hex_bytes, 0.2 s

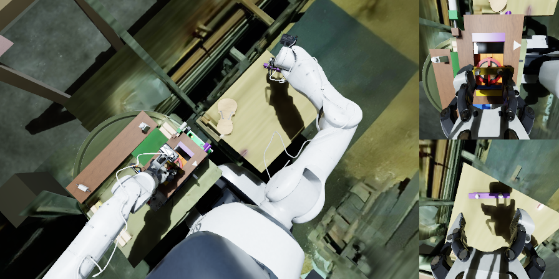R 356 1015 483, 13 92 36, 95 -1 -31, 101. L -156 872 -10, 33 87 37, 75 0 -67, 60. Camera 1132, 0 99 10, 100 0 0

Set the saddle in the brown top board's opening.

80080080080080080027B7E18008377F37FB80ED8F
